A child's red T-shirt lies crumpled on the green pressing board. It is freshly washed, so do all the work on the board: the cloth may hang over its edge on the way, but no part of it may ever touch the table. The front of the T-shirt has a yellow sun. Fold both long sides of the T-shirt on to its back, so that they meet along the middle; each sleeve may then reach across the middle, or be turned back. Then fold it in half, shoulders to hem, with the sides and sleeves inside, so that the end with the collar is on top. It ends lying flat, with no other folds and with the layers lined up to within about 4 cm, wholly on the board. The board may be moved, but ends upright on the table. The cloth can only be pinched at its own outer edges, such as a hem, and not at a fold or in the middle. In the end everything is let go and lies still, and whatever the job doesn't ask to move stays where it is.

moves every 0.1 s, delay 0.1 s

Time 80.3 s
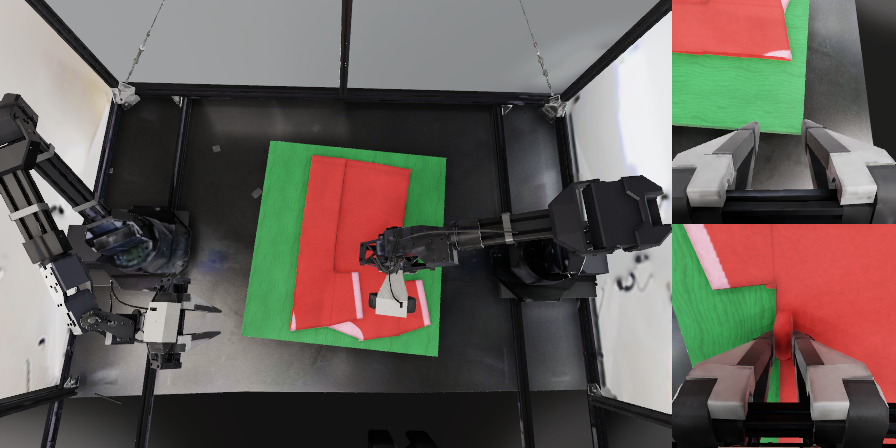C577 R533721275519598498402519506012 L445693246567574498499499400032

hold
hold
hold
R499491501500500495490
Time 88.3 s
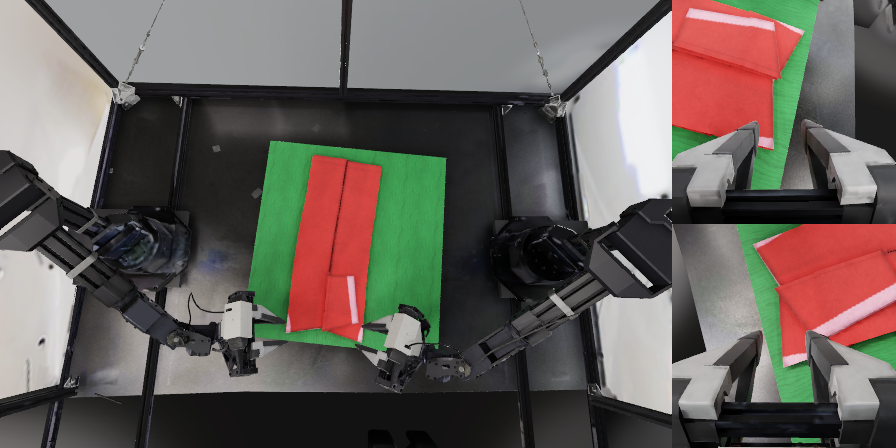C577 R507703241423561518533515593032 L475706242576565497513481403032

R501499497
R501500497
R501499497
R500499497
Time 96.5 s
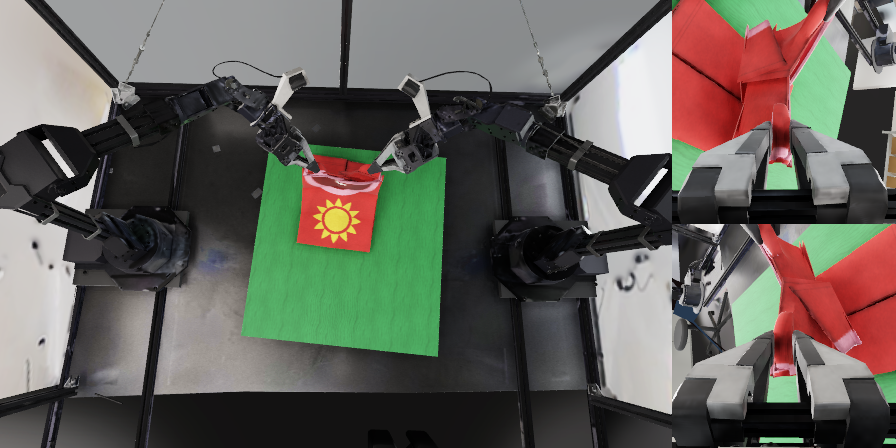C577 R512686324418548469521575562012 L490690322565560452524425438012

R500546541488500504490 L507542546488498498490
R499543530490500504490 L506539535491499498490
R498540521492500504490 L505538526493499498490
R497530513495500503490 L504526517496499497490
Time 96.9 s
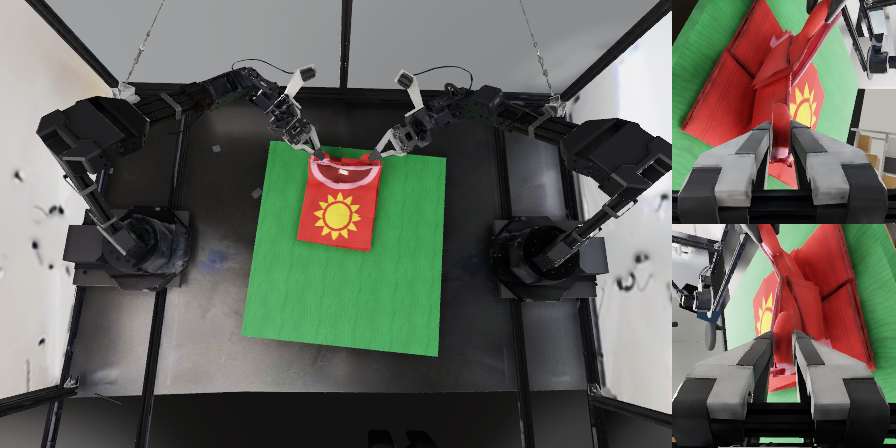C577 R514704336417542462520585549012 L492707334564553444526417451012

R495519509498500504490 L504519513498499497490
R494506503500499503490 L504507511500498497490
R494498501501499504490 L502501512502498498490
R494494501501499503490 L500499512503498499490
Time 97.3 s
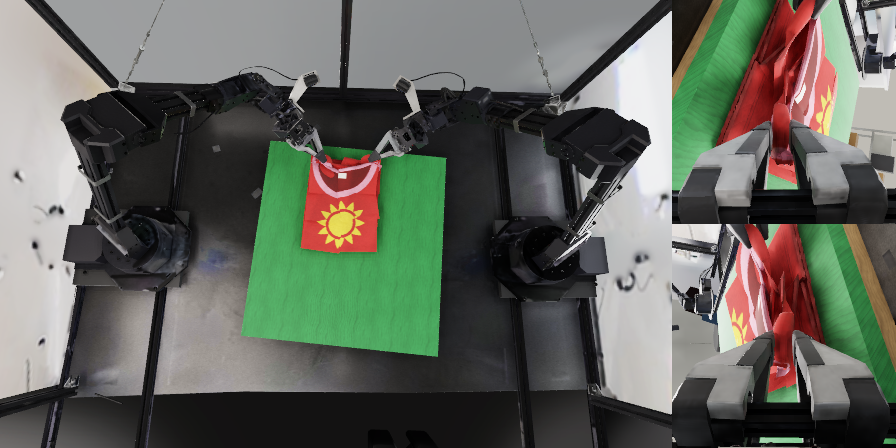C577 R515713339417540461520587545012 L493713335564549441525414455012

R495494500501499503490 L500499511503499499490
R495494500501499503490 L500498511503498498490
R495494501501500503490 L501499511503498499490
R495495501501499503490 L500499509
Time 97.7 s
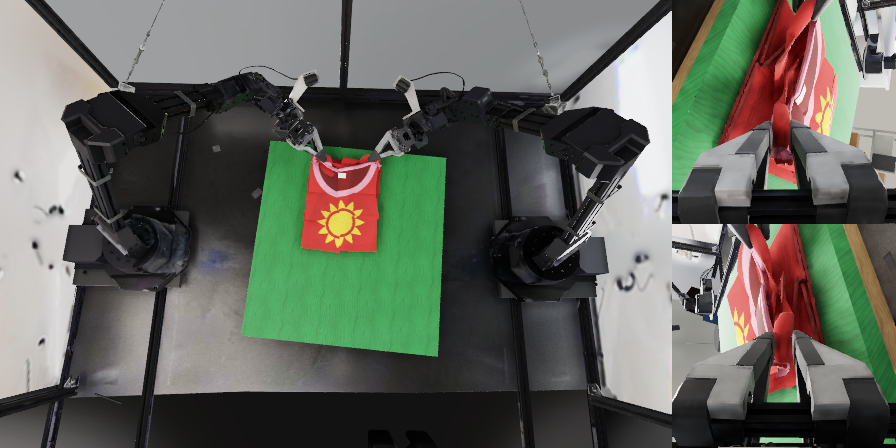C577 R514713339417539461520587545012 L493713336564549442524414454012

R496495500 L499500508
R497495499 L499500508
R497496498 L499500508
R498498498 L499501507
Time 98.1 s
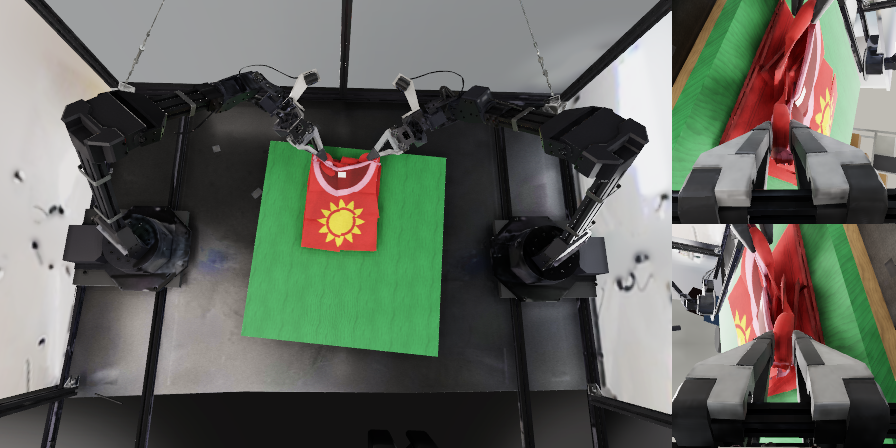C577 R514712340416538461518587546012 L493713336565549442524415454012

R499498497 L499501507
R499498497 L499501508
R499499497 L499501507
R499500497 L499501507
R499499499 L498501507
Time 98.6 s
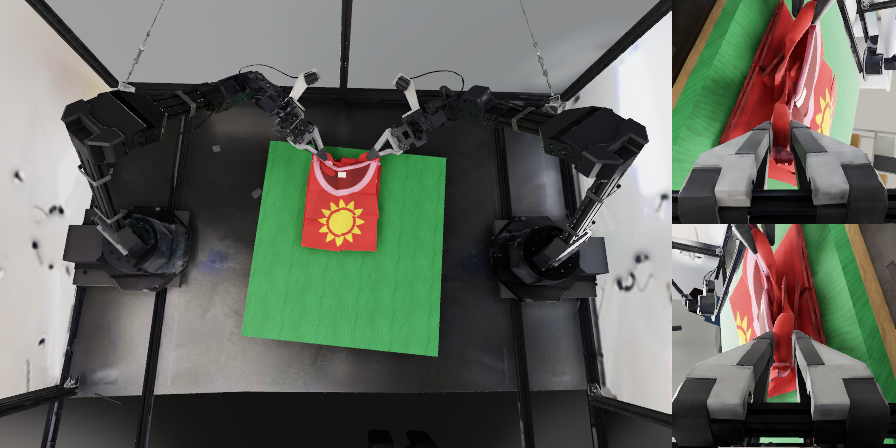C577 R513712340416537461518587546012 L494713336565549442524415454012

R499500497 L499501507
R499500498 L499501507
R500500498 L499501507
R499499498 L499501507
R499499498 L498501507
L499501507
L499501507
R500501498 L498501507
L499501507
L499501507
R500499499501500500515 L499500507501499500516
R500500499500500499515 L498501507501499500516
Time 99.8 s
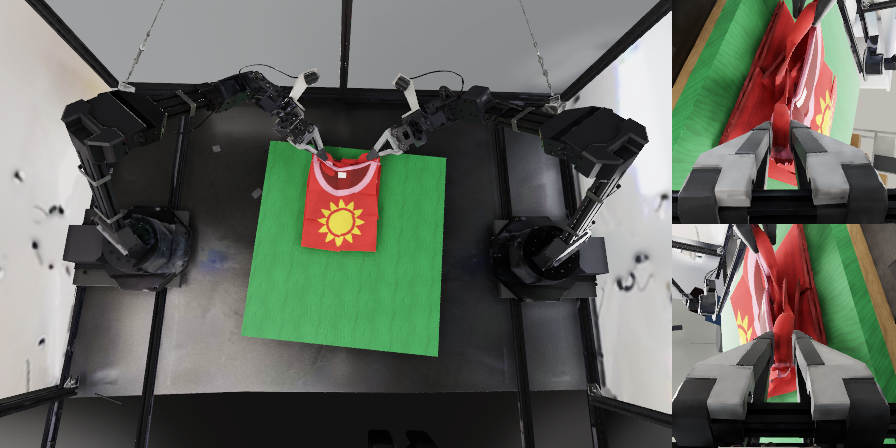C577 R513711339416537461517587546013 L493713336565550442524415454013

R501501501501501499512 L499499507501498499512
R506502510501503499500 L501495502
R507503513501504499500 L502495499
R507503511500503499500 L502494497
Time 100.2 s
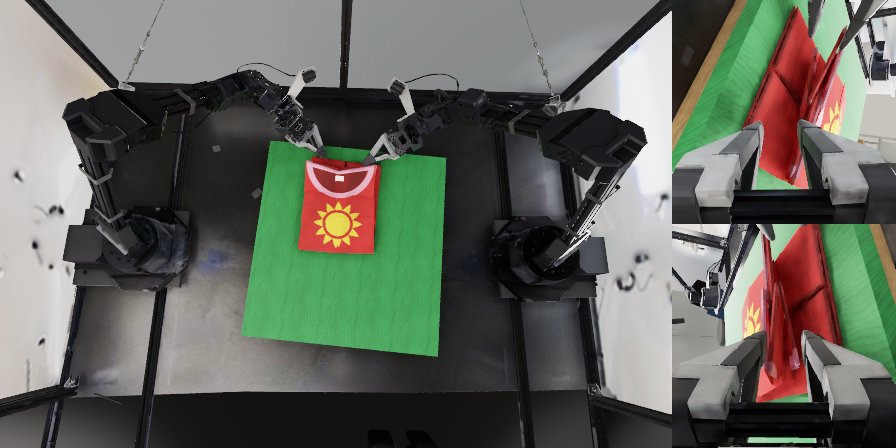C577 R511711337417537459515587546026 L493715339566551444526415453026

R504502507 L501496498
R507499508 L497493503
R511495511501501499500 L493490508
R521485512506500500500 L483480511507501498500
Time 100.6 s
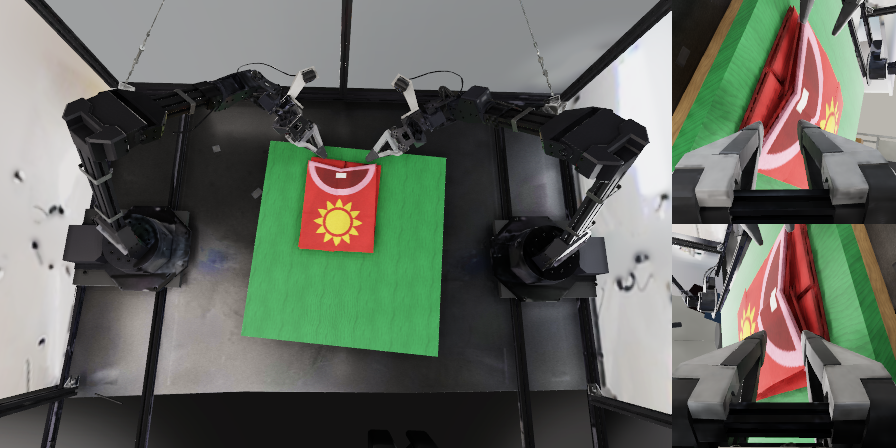C577 R514711339416538460517587547026 L493714339566550443525415454026

R527475511512499501500 L474472512513501497500
R532465496522496502511 L467463497523503495511
R533462481529495501510 L463459481529504493511
R532459471534494501513 L462457469534504492513
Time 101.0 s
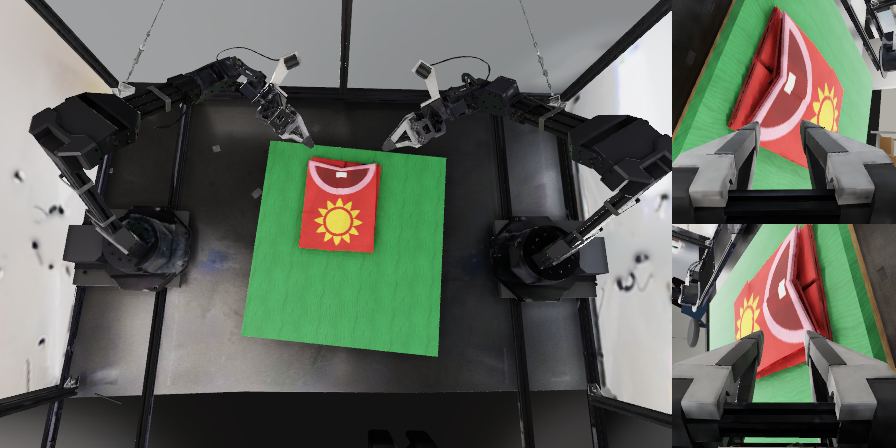C577 R523701342416544467515576563033 L484703341567556452518424437033

R531460467536494501508 L462457466535504492508
R530461466536493501512 L462459465536504493512
R529462464536493501508 L463461463536504493509
R528464467534494500511 L466463465534505493511
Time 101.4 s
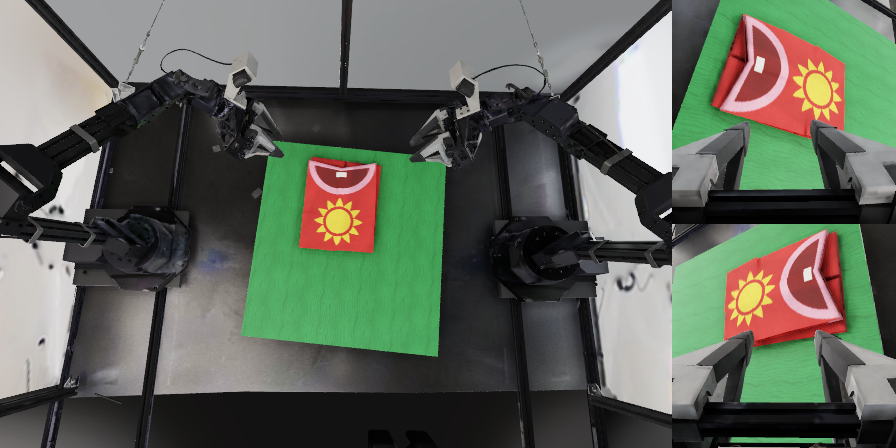C577 R534683331417554484508539592048 L471685331573564476506458409048

R526468469532494500507 L468466467532504493507
R519478477523495499506 L476477476524503496506
R512487485516497499500 L483488483516502498500
R505498493507499499500 L492500493506501500500
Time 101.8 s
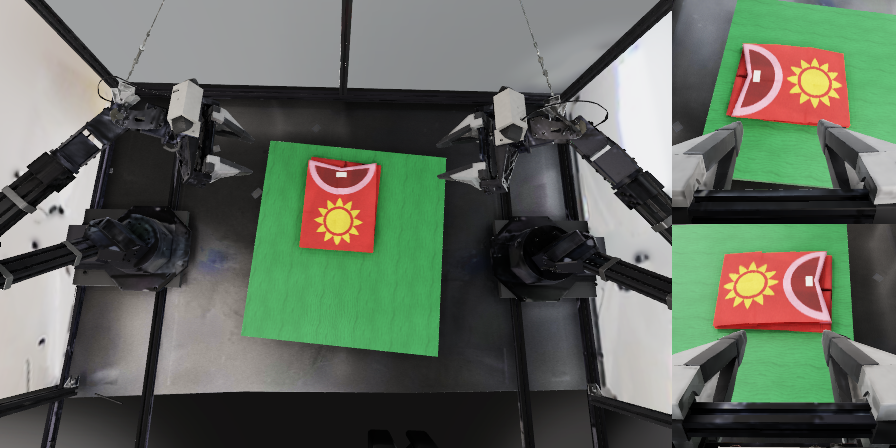C577 R543669320417556500501501600058 L460670321579561496499495400058

R500505497 L498505499
R498509501497500498500 L501509501498499502500
R497509502496500498500 L501510502498499503500
R496508502497500498500 L502510502497499503500
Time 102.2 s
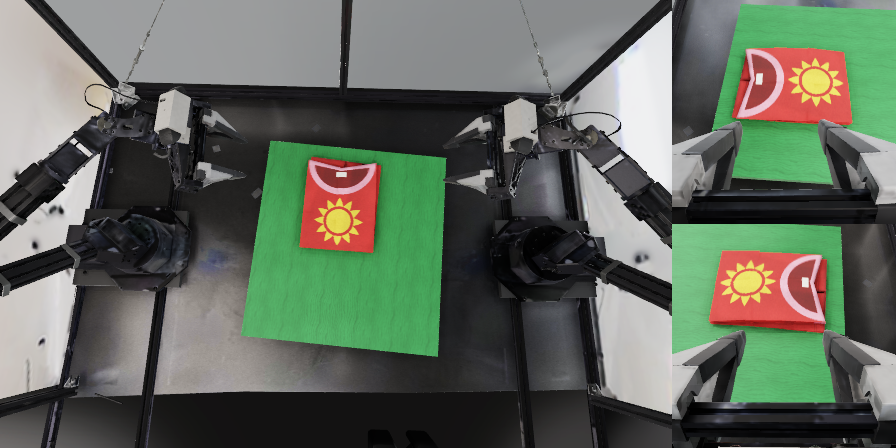C577 R544667318417556503501495600059 L459669319580560499498501400059

R496508502497500498500 L502511502497499503500
R497506501497500499500 L502508502497500502500
R498504500 L501506501
R499503500 L501502500
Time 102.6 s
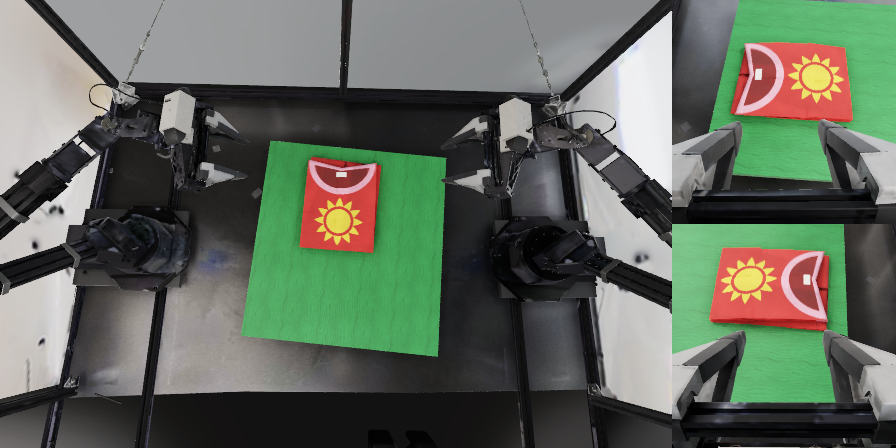C577 R544669319418557502500497600059 L459671319579562498498499400059

hold
hold
hold
hold
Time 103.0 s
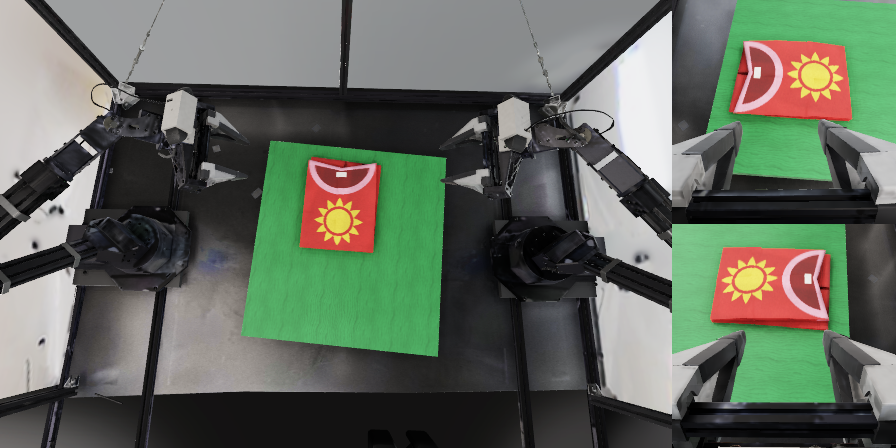C577 R544669319418557502501498600059 L459671319578562498498499400059

hold
hold
hold
hold
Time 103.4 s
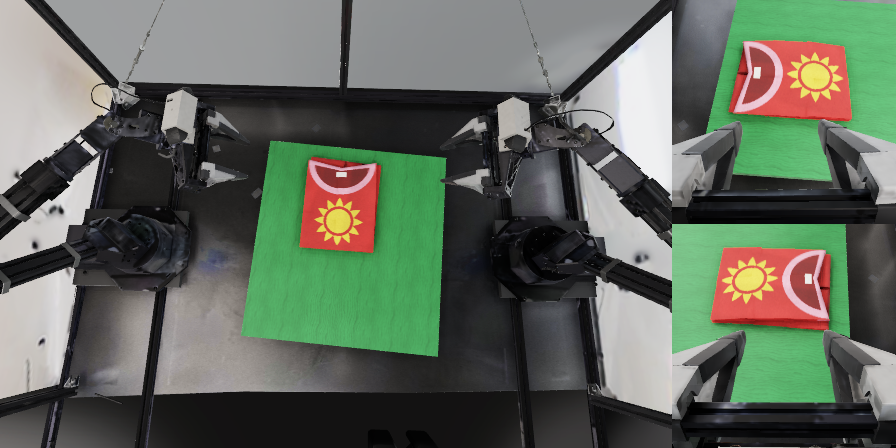C577 R544669319418557502501498600059 L459671319578562498498499400059

hold
hold
hold
hold
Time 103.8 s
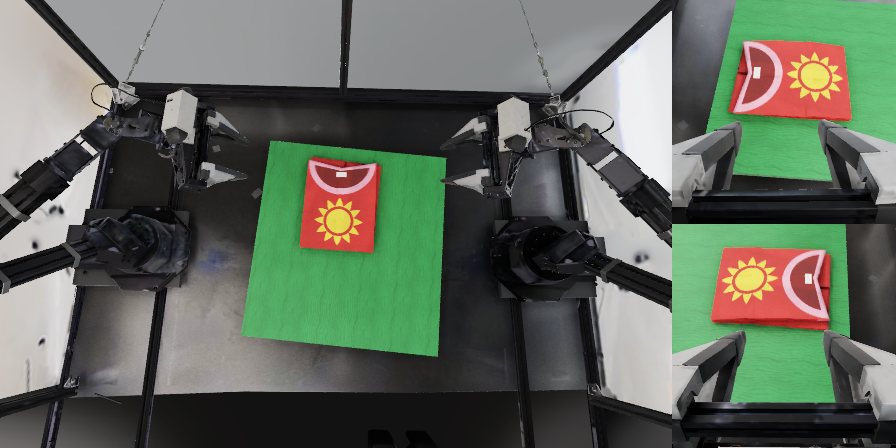C577 R544669319418557502501498600059 L459671319578562498498498400059

hold
hold
hold
hold
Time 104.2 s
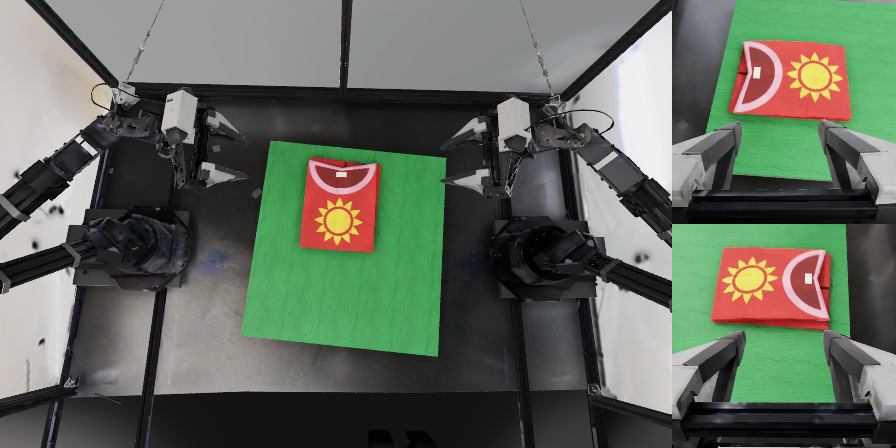C577 R544669319418557502501498600059 L459671319578562498498498400059

done
